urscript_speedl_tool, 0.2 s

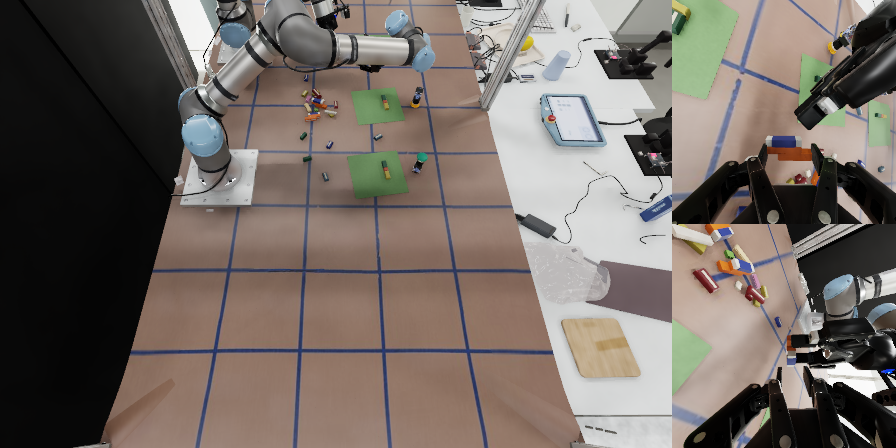R 66 916 1254, -79 46 40, -32 -87 38, 34. L 13 931 1260, 32 87 -38, 19 -45 -87, 63. Camera 1033, 0 88 47, 100 0 0

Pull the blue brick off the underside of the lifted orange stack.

speedl(in_tool([0.001, -0.004, 0.062, -0.01, -0.01, -0.02]), a=5) # right
rq_move(156) # right
speedl(in_tool([-0.001, -0.001, 0.001, 0.00, 0.00, 0.00]), a=5) # left
rq_move(78) # left
